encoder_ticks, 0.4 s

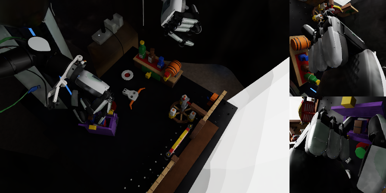R joints -26 -70 26 -91 -70 -17, 362 -128 98, 17 -29 -94, -87 -49 -1, 28, tips 38 98 70, 40 45 75, 24 75 5, 40 72 -8, 55 71 -20. L joints 17 -30 61 -89 45 -139, 472 265 195, 56 11 -82, 18 -98 -1, 42, tips 16 -106 82, 17 -38 84, 14 -73 18, 31 -74 7, 48 -74 -3. Camera 628 -214 665, -28 38 -88, 80 59 0
1749,1255,2343,1009,1248,1857,28,38,98,70,40,45,75,24,75,5,40,72,-8,55,71,-20,2246,1705,2737,1039,2558,471,42,16,-106,82,17,-38,84,14,-73,18,31,-74,7,48,-74,-3

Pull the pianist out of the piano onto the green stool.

1748,1256,2342,1007,1255,1858,0,39,90,68,39,53,72,24,75,5,40,72,-8,55,71,-20,2244,1707,2736,1039,2559,471,47,17,-106,82,17,-38,84,14,-73,18,31,-74,7,48,-74,-3
